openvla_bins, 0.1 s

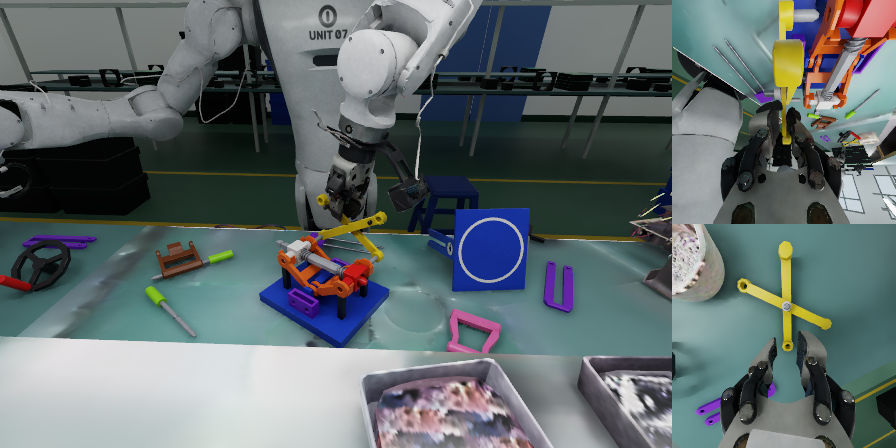R -760 30 630, -37 92 8, -89 -38 24, 27. L 7 -21 568, -21 77 60, -60 39 -70, 6. Camera 394, 0 -87 -49

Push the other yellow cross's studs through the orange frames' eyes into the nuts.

128 128 128 128 128 128 58 127 128 127 128 128 128 0
